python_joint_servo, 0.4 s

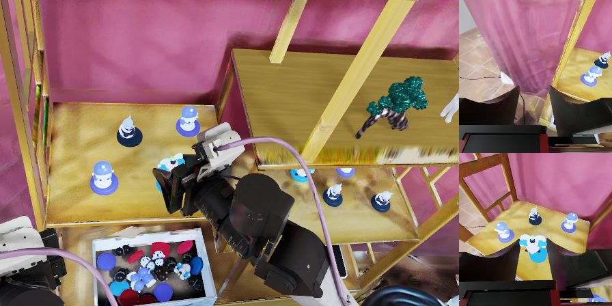R joints 52 98 133 -41 22 2, 324 82 530, 86 50 -9, 50 -87 -1, 48. L joints 20 56 107 -55 -2 -1, 208 312 526, 93 37 -7, 38 -93 2, 57. Camera -93 195 1158, 55 -26 -79, -15 -96 22
right.servo_j([0.911, 1.705, 2.330, -0.724, 0.382, 0.043])
right.gripper.move(0.048)
left.servo_j([0.350, 0.979, 1.860, -0.952, -0.037, -0.025])
left.gripper.move(0.057)

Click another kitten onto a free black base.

right.servo_j([0.896, 1.719, 2.327, -0.722, 0.375, 0.039])
right.gripper.move(0.019)
left.servo_j([0.419, 0.985, 1.821, -0.933, 0.166, 0.012])
left.gripper.move(0.058)
